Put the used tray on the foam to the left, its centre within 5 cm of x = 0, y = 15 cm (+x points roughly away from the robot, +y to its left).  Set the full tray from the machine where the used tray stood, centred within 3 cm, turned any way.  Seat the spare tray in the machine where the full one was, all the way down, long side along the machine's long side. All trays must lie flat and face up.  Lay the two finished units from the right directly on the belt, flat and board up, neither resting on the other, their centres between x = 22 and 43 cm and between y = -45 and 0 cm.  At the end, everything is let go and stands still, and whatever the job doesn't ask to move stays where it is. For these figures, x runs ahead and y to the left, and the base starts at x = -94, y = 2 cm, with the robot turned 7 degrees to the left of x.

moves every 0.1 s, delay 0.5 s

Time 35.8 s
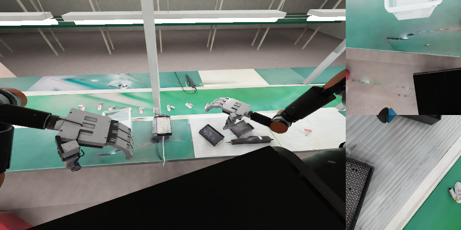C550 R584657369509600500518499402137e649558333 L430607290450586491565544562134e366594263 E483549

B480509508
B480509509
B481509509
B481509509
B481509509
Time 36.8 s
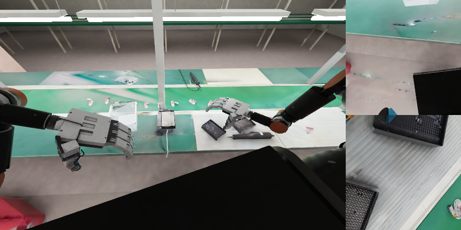C550 R584657369509600500518499402137e649558333 L430607290450586491565544562134e366594263 E483549

B481509508
B480509509
B480509509
B480509509
B481509508
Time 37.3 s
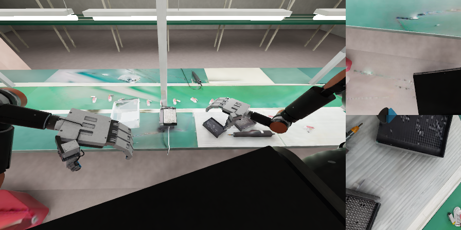C550 R584657369509600500518499402137e649558333 L430607290450586491565544562134e366594263 E483549

B481509508
B481509508
B486507506
B490505504
B494504503
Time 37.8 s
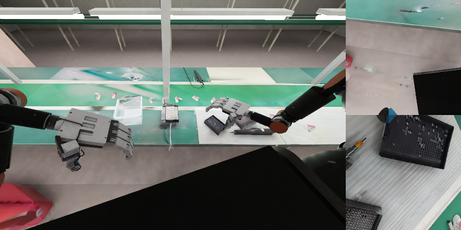C550 R584657369509600500518499402137e649558333 L430607290450586491565544562134e366594263 E483549

hold
hold
hold
hold
hold
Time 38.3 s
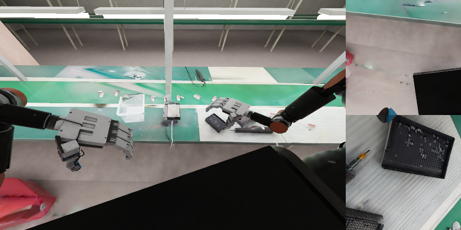C550 R584657369509600500518499402138e649558333 L430607290450586491565544562134e366594263 E483549

R503501501
R506502501
R510506502
R513509503
R511512503
R509514503
R506514501
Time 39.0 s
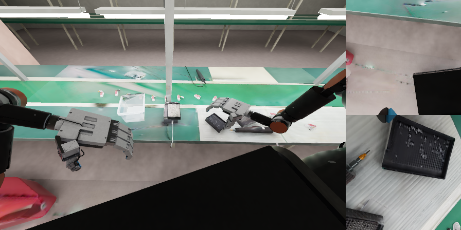C550 R584657369509600500518499402138e649558333 L430607290450586491565544562134e366594263 E483549

R503513501
R502509501
R501506500
R500503500500500499468
R500501500500500499468
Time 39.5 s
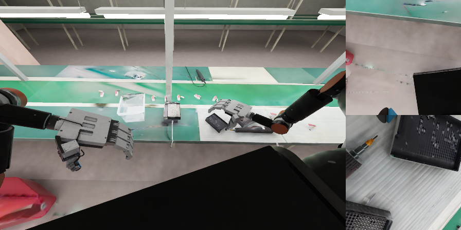C550 R590663371509600500518499402138e649562333 L430607290450586491565544562134e366594263 E483549

hold
hold
hold
hold
hold
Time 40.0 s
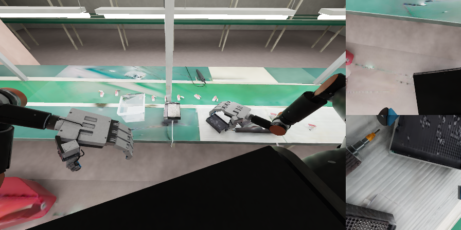C550 R591666371509600500518499402115e648565334 L430607290450586491565544562134e366594263 E483549

R500495500
R500490500
R500483500
R500478500
R500481501
R500486501
R500493500
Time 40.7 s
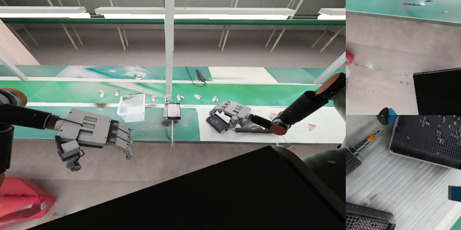C550 R591665371510600500518499402113e648563333 L430607290450586491565544562134e366594263 E483549

hold
hold
hold
R493501503500503500500
R486501505500505500500
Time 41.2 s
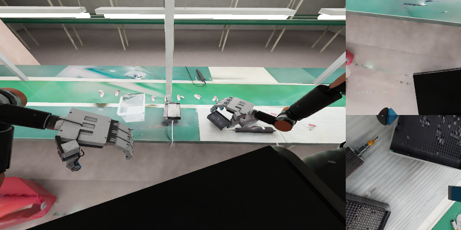C550 R590656371510600500518499402112e651556331 L430607290450586491565544562134e366594263 E483549

R471502508500510501500
R458503513500514501500
R449504513499516501500
R444504515499518501500
R440505514498518501500
R440504515499518501500
